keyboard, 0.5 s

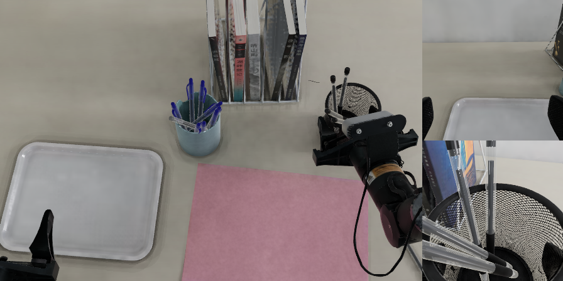R 213 782 380, -18 41 89, 98 0 20, 83. L -288 670 181, 6 26 96, 100 0 -6, 100. Camera 853, -2 92 40, 100 2 0

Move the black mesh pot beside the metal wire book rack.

R> d5 r3 w37 q11 j3 x6
